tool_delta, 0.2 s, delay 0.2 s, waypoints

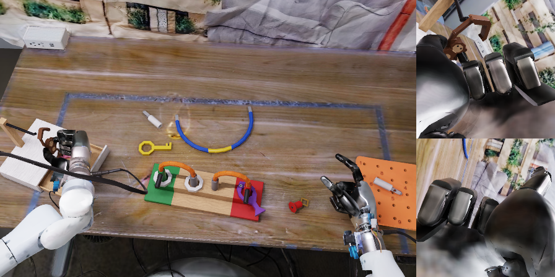R 307 937 464, -75 -22 62, -52 -38 -77, 94, tips -13 -112 245, -14 -225 244, 9 -146 145, 33 -145 138, 48 -147 128. L -435 971 562, -91 11 39, 40 4 92, 21, tips -35 154 230, -35 184 230, -13 155 133, 7 158 128, 24 168 121. Camera 1105, 0 86 52, 100 0 0

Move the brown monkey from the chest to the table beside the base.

R499500499 L534523441499463498479t500500500i500501500
